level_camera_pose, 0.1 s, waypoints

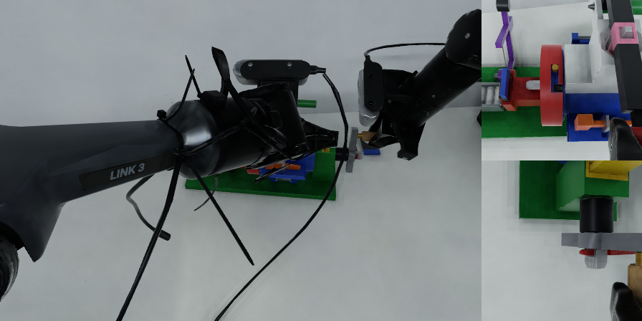R 196 449 478, -31 91 29, 15 -26 95, 15. L 38 393 418, 11 71 70, 99 -1 -15, 14. Camera 547, -4 72 69, 100 5 0
R549612369469591529515474595015 L509598354511571570599499485014

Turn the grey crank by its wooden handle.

R550617374470591529515475596009 L509598354510571570599500486008
